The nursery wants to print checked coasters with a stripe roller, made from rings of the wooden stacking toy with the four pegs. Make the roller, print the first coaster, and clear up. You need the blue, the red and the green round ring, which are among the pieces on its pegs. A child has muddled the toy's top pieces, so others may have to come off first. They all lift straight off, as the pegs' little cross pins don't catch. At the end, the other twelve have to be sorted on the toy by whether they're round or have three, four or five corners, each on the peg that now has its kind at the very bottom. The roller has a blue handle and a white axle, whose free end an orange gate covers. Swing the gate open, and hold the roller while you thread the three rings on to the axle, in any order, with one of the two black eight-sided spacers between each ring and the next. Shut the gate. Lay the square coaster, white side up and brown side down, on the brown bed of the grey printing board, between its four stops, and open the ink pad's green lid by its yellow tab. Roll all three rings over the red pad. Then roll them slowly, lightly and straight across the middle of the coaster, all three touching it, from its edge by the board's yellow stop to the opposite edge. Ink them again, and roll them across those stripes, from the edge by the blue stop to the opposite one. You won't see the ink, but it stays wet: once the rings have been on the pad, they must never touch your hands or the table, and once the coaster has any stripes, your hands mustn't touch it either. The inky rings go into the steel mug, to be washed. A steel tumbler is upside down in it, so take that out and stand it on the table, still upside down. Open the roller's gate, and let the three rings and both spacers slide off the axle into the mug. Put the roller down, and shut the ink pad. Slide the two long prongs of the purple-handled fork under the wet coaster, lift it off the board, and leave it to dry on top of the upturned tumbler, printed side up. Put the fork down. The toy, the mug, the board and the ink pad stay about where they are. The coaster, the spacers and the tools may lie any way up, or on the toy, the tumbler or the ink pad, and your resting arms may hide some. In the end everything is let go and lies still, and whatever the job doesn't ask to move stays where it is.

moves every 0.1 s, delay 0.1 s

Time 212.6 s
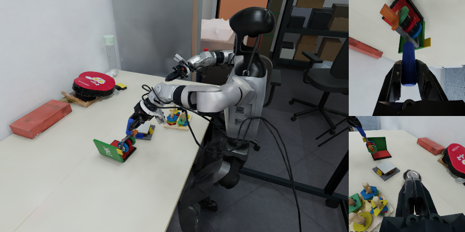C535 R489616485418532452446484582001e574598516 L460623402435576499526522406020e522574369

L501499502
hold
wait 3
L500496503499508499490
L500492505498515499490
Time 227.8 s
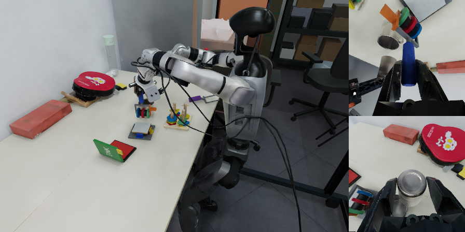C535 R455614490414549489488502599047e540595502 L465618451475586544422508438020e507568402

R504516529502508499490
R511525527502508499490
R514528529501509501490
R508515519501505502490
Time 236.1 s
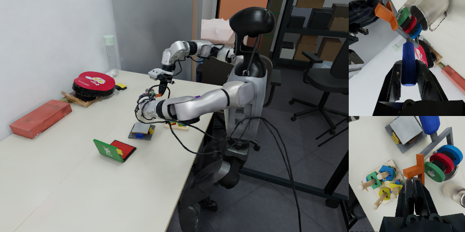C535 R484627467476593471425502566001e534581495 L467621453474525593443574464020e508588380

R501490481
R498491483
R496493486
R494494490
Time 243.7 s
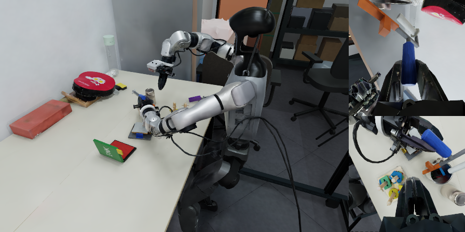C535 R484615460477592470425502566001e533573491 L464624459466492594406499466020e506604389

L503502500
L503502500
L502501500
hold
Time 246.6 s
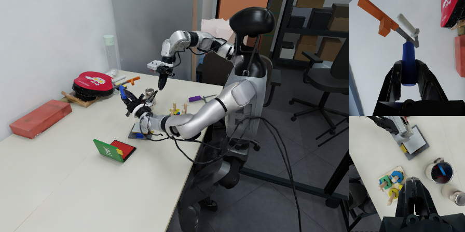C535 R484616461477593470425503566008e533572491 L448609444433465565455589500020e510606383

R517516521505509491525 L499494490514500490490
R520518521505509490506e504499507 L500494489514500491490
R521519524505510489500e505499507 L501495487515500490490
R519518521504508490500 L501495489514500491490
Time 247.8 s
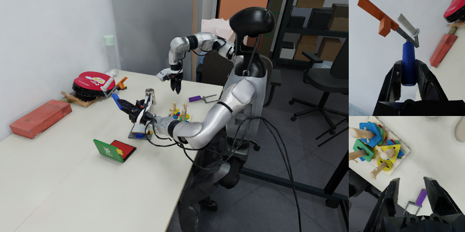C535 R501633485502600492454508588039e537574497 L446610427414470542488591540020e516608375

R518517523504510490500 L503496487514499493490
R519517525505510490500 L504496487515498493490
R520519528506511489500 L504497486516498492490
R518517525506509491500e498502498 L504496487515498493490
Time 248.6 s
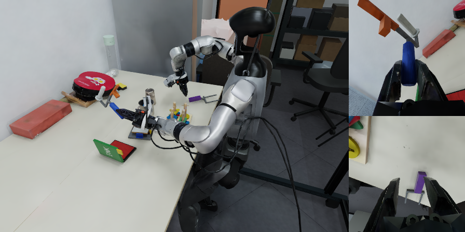C535 R514646502524597499479506598039e536578498 L447613415405480525502574567020e521608370

R510508516504505495500 L503495495509499498490
R510508514504505495500 L503496495508499498490
R510508516504505495500 L504497494508499498490
R509507513504504495500 L503496495507499499490
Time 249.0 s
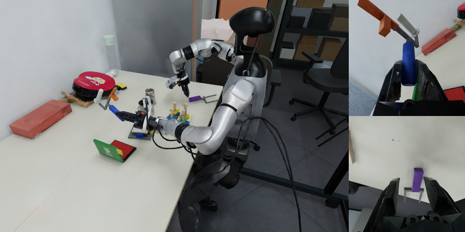C535 R516648505528596500485505599039e536581498 L448614413404482522504570572020e522608369

R508506512504503496500e496502495 L503495496506499500490
R507505511503502496500e496501495 L503495497506500500490
R508505509502503496500 L503495497506500500490
R507504510503503497500 L503495497506500500490
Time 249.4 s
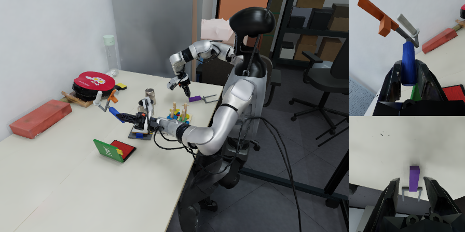C535 R518650508532595501488503599039e535582497 L448614411403484519504566575020e523608368

R507504510503502497500 L502496498505500500490
R506503508502501497500 L502495499504500500490
R504502507503501498500 L502495500
R503501505503500498500 L502495501
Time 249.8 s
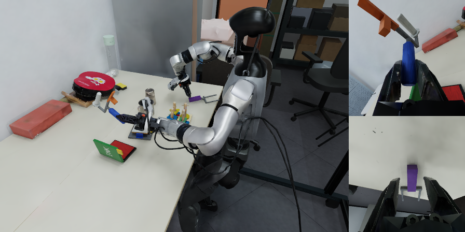C535 R520651510534594500491503600039e534583496 L448614410403485518504563578020e523608367

R503501504 L501496501
R503501503 L501496501
R503500505 L501497501
R503500504 L501497501
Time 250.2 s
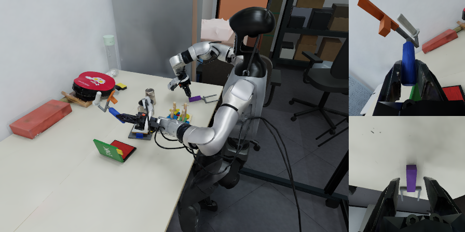C535 R520652510534594502491502600039e534584496 L448614410403484518504562578020e523607367

R502500502 L501498500
hold
hold
hold
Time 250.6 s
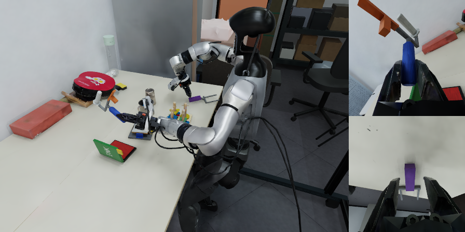C535 R520651511535594502491501600039e534584496 L449613410403484518504561579020e524607367

hold
L502504491506497496490
L505507482513495492490
L506510477518493490490
L507508477520492490490
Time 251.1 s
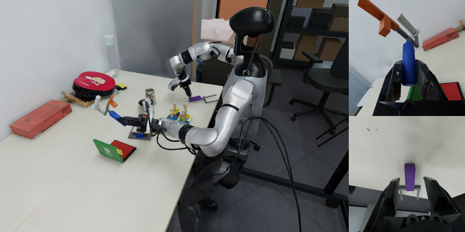C535 R520651511535594502491501600039e534584496 L450616405401488512504554584020e525607366

L507509477520491491490
L508510477520491491490
L509511477520490492490
L509512477520489492490
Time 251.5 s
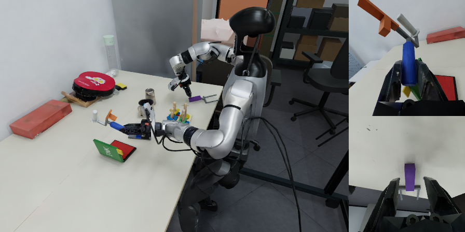C535 R520652511535594502491501600039e534584496 L453621395400501497498530595020e530607363

L510513478520489492490
L511514479519489492490
L512516480519488493490
L512517480519487494490e513511498
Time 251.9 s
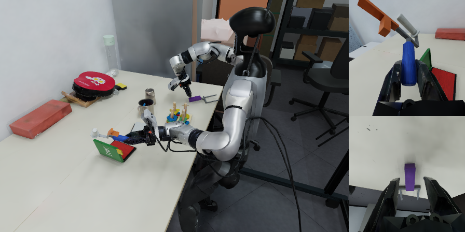C535 R520652511535594502491501600039e534584496 L457626387402512484485509599020e534608361

L513520480519487494490
L514520480518487494490
L514520482518486495490
L515522483517485495490
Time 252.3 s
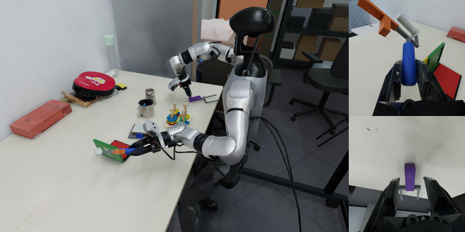C535 R520652511535594502491501600039e534584496 L462633379407524471468488594020e538612361

L516524484517485495490
L518526484516485495490
L519528484515484496490
L519530485514483496490
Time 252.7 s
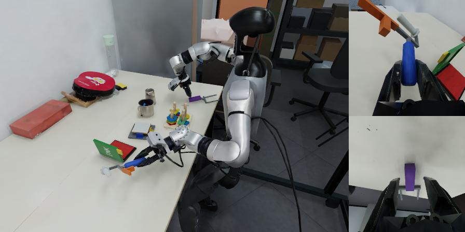C535 R520652511535594502491501600039e534584496 L468641374415535461451474583020e542616362

L514530490509487497490
L509530494505493498490
L505525498
L502520501
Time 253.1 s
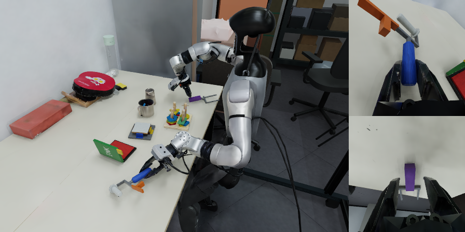C535 R520652511535594502491501600039e534584496 L472651370423543453438466571020e545622366

L501512502
L501507503
L501503504499502499531
L502503504499502499531
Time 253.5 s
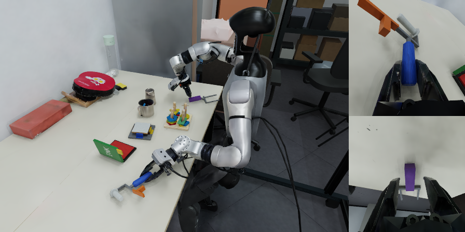C535 R520652511535594502491501600039e534584496 L472654370423542453438465570024e545623367

L502504504499502499521
L502504504
L502503503
L502503502
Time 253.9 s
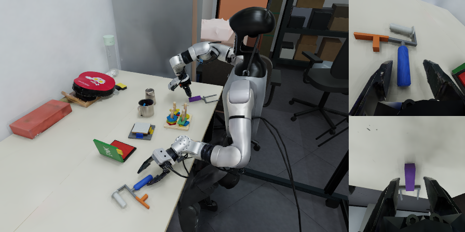C535 R520652511535594502491501600039e534584496 L472654370422542453439466571049e545623367

L501502501
hold
hold
L510496505
L520491511
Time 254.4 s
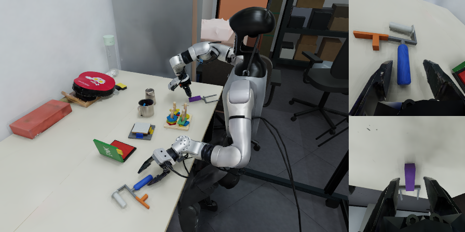C535 R520652511535594502491501600039e534584496 L473654371422542454439467572049e546623367

L516490511
L514484512
L517481512
L519474513
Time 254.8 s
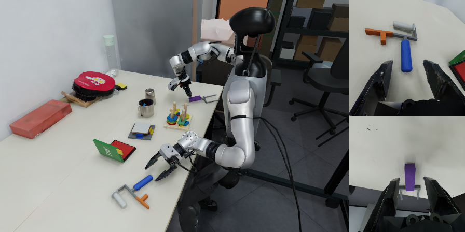C535 R520652511535594502491501600039e534584496 L479651374423543453438468572049e549623366

L517471513e510498497
L510480509e508500500
L503488504
L500495500
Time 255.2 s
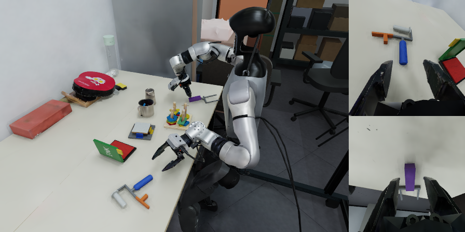C535 R520652511535594502491501600039e534584496 L484644378422543454439467572049e551622365

L500497500
L500498500
hold
hold
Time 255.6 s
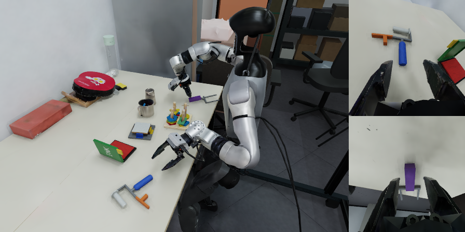C535 R520652511535594502491501600039e534584496 L484643378422542454439467572049e551622365

hold
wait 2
L490498512498505499460
L480497523495509498460
L477500528494512497471
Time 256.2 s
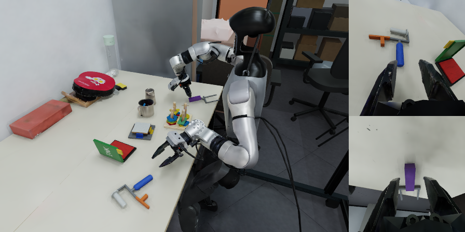C535 R520652511535594502491501600039e534584496 L482641380420541456442467574025e549622365

L477504526492514494490
L473503526492516494500e478502508
L480503519494512495500e486503507
L480503513494512495500
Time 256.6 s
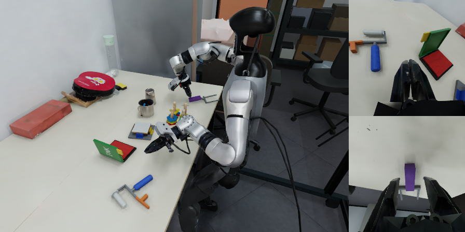C535 R520652511535594502491501600039e534584496 L473640390415540467455476586001e540622367

L475499511493514496500
L471498506492517496500
L472499500492518495500
L474498491492518495500
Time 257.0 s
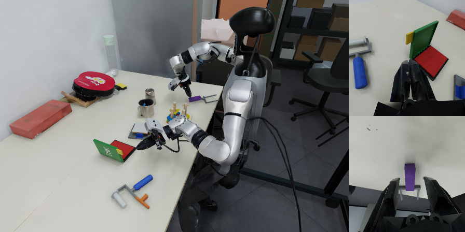C535 R520652511535594502491501600039e534584496 L464640393411541479472487595001e535619367

L476497488494516496500
L483496489496511498500
L488498488498507498500
L490497487499506499500
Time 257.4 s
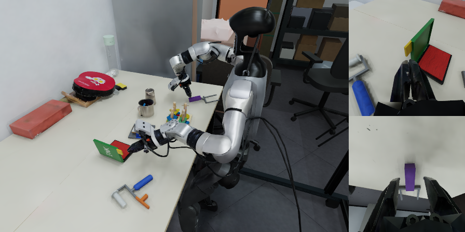C535 R520652511535594502491501600039e534584496 L457639390411544493490497599001e533610363

L490496486499504499500
L491494488499503500500
L492495489499503500500
L492495489500502500500
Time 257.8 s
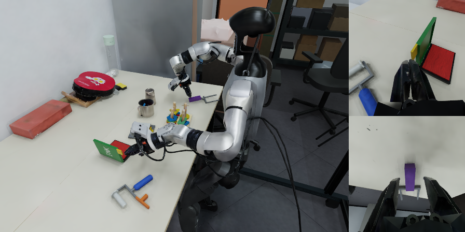C535 R520652511535594502491501600039e534584496 L455639386411546499498500600001e534606361

L492495489500502500500
L492494489500502500500
L493495491
L495495494
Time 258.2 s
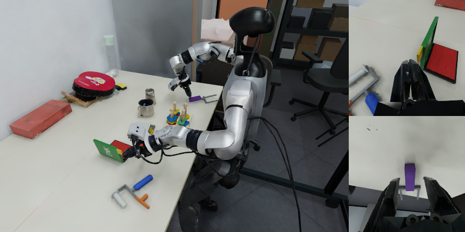C535 R520652511535594502491501600039e534584496 L454639384412547501502502600001e534604360

L496495496
L496494497
L496494497
L496494497
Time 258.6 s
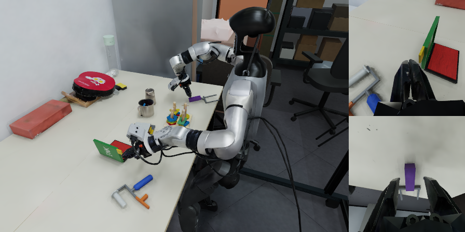C535 R520652511535594502491501600039e534584496 L454639384412547502503502600001e534604360

L496495497
L497497498
L498498499
hold
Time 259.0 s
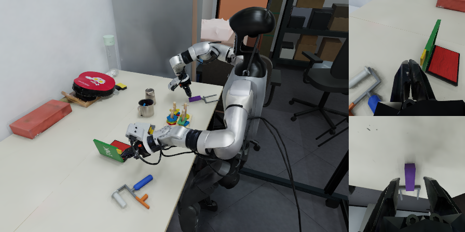C535 R520652511535594502491501600039e534584496 L453638383411546501501501600001e533604360

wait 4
L490504500
L480509501500501501500
L485512506
L496513510497500498500
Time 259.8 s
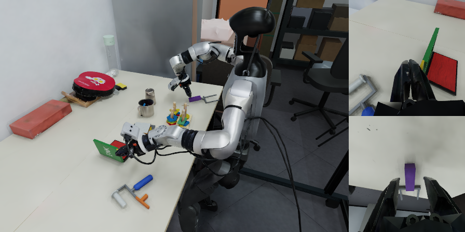C535 R520652511535594502491501600039e534584496 L448638384410544502502498600001e531606362

L506505517498501498500
L511499523499501499505
L514498528499502499505
L515500529
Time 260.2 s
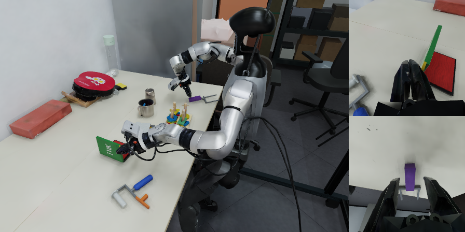C535 R520652511535594502491501600039e534584496 L449638389410545501501501600001e529608364

L515503530
L515506529
L515510528
L514512526
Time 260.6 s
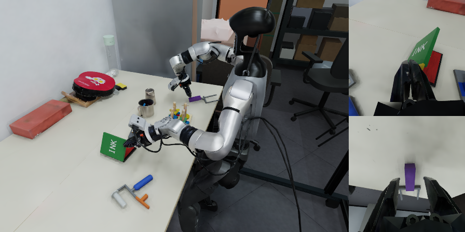C535 R520652511535594502491501600039e534584496 L453639398411546501501500600001e528611366

L512515525
L511517523
L510520520
L509522517
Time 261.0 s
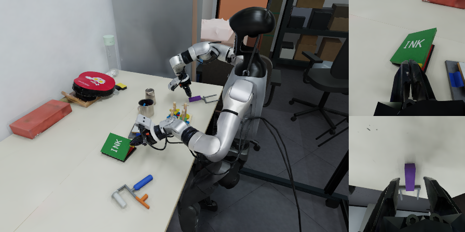C535 R520652511535594502491501600039e534584496 L457645406411546502502500600001e528617369

L506521513
L505518510
L504515508
L504514507
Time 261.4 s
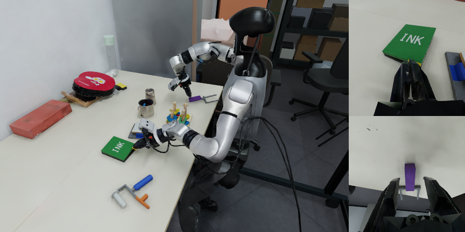C535 R520652511535594502491501600039e534584496 L459652409411546500501501600001e529621372

L509500506
L513485505
L517475506
L518473507
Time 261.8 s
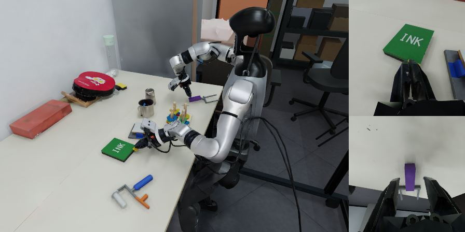C535 R520652511535594502491501600039e534584496 L461648409411545500501502600001e530621372

L513484507e504499496
L509494506e504503500
L505500504
L503500504
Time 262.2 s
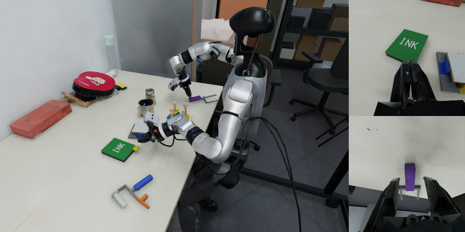C535 R520652511535594502491501600039e534584496 L463644409411545501502501600001e530620370

L503501504
L503501504
L503501504
L502501502
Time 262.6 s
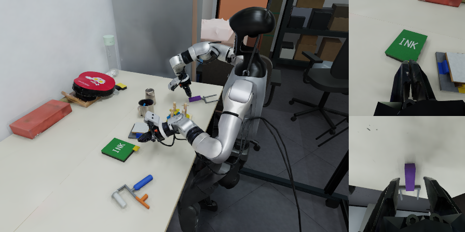C535 R520652511535594502491501600039e534584496 L464644410411545502502501600001e531620370

L502502501
L501501501
hold
hold
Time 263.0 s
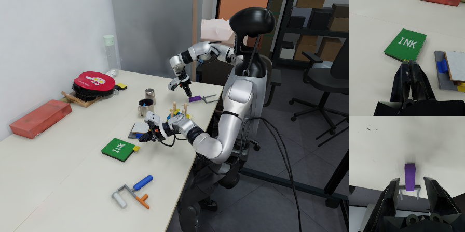C535 R520652511535594502491501600039e534585496 L464644410411546502503501600001e531620370

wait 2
R503508500
R506516500
R507521499
R506521499
R503513499499499501461
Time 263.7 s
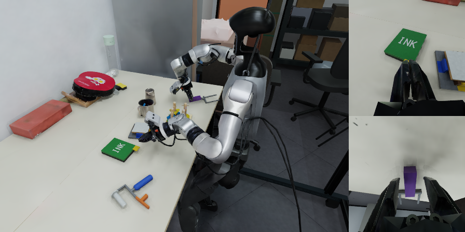C535 R523657511536593503491500600039e535587497 L464644410411546502503501600001e531620370

R500505499499499501461
R498500500500500501476
R498500499500500501481
R498500500500500501481
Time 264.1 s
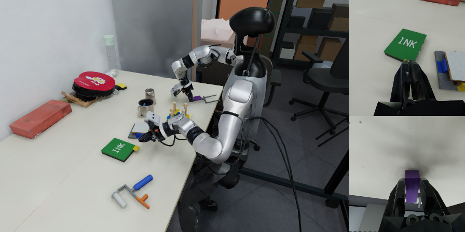C535 R524659511536593503490500600020e535588498 L464644410411546502503501600001e531620370

R498500500500500501481
R499483500
R499465499
R502471498
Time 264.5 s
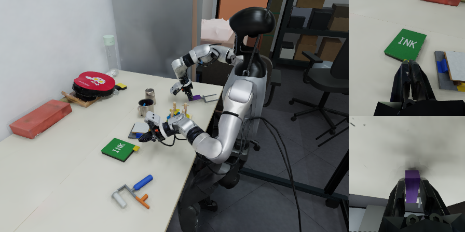C535 R522654511533594504490499600020e536586498 L464644410411546502503501600001e531620370

R505489497
R504499498
R502499499
R502499499
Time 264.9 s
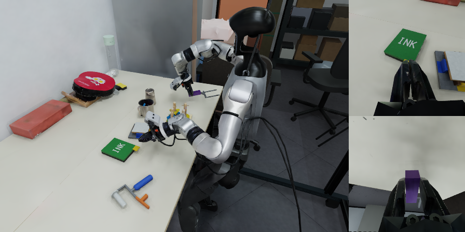C535 R523651511534594504490500599020e536582499 L464644410411546502503501600001e531620370

hold
hold
hold
hold
